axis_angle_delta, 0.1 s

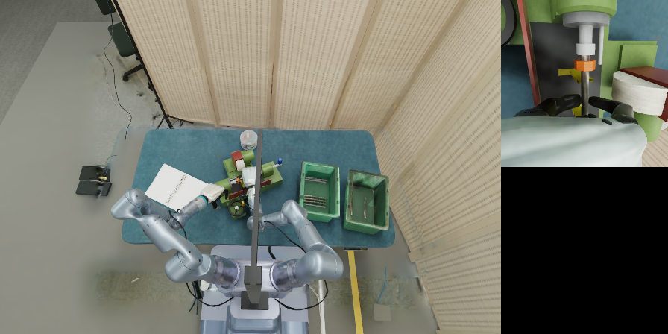R 493 56 115, 32 14 -94, 85 39 35, 9, tips 1 107 99, -20 120 130, -26 79 87, -42 75 79, -59 69 78. L 330 164 169, -18 -36 -92, 85 -52 4, 46, tips 4 86 124, 21 127 146, 30 69 105, 44 68 91, 58 62 77. Camera -152 -7 1407, 48 3 -88, 3 -100 -2

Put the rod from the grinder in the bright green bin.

right position: 0.0 0.0 0.0; rotation: 0.20 0.98 -0.02 0.1; gripper: 0.0
left position: 0.0 0.0 0.0; rotation: -0.04 0.52 -0.85 0.1; gripper: 5.4; thumb: 0.0 0.0 0.0; index: 0.0 0.0 0.0; middle: 0.0 0.0 0.0; little: 0.0 0.0 0.0
